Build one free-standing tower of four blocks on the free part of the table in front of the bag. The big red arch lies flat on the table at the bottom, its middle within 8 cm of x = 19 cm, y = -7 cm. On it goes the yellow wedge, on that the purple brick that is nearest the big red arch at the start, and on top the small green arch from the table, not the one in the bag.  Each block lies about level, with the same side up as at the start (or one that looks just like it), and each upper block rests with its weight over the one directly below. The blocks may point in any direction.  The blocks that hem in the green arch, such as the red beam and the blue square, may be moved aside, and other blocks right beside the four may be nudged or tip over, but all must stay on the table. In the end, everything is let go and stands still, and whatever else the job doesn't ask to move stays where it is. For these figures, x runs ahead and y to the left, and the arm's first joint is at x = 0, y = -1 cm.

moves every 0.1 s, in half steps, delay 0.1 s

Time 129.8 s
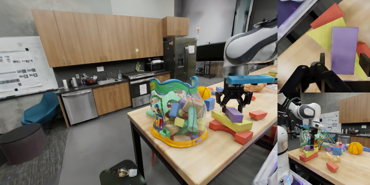C518 R606575369496598483402500521062e637472269

R511416526500510500500
R519400549503522501500
R528422571502532499500
R536450584498538501500
R539478586496536500500
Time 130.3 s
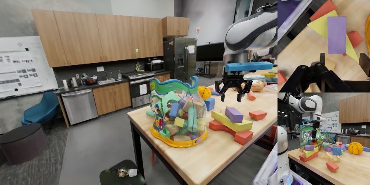C518 R607562376494599486405499530062e636471270

R540494592494536501500
R535502602496538500500
R533504601496536502500
R530506605498538501494
R530506609498538501494
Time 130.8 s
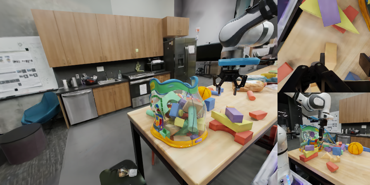C518 R612560390491599486413499550061e631464284

R527504604498538501500
R524504607498538501500
R522504611500538500500
R518504608500536500500
R514510607499536498500
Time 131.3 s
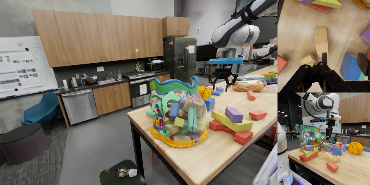C518 R615560407488598488426499568056e627460300

R511514602499536498500
R510516594500532500500
R509516577500526500500
R512524558500520500500
R514528542502514499500
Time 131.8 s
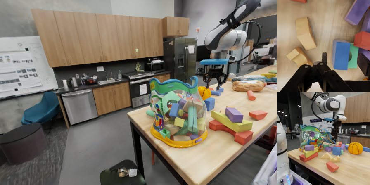C518 R614562422486598489440500580056e625459315

R513530531502510499500
R515528524502508499500
R513522520502508499500
R513520520503506501500
R512518519503506501500
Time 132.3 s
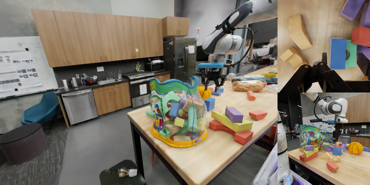C518 R614567426486598489443501582056e624459320

R514520518503506501500
R516516517504506498500
R515512515
R516506513
R516504511
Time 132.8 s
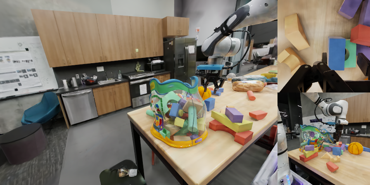C518 R614570427485598489444501583056e624459323

R515502509
R515502509
R514502507
R509502505
R505502502
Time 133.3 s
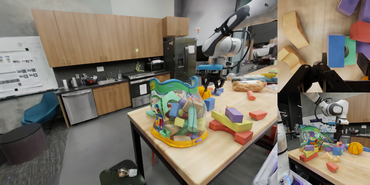C518 R615570428485598491446500584056e624459323

hold
hold
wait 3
R501526497
R500544496
R499558494
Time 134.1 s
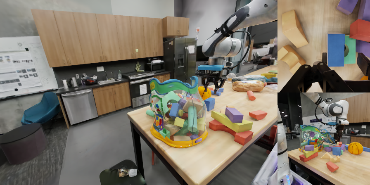C518 R615572429486599491446500584056e624460324

R499554492
R497546493
R495538493
R496532495
R495526493
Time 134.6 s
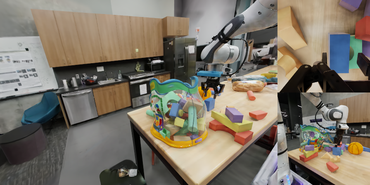C518 R616580428487599491447501585056e624460328

R495524493
R493522494500496504500
R493522494501496506500
R493522494501496506500
R495516493
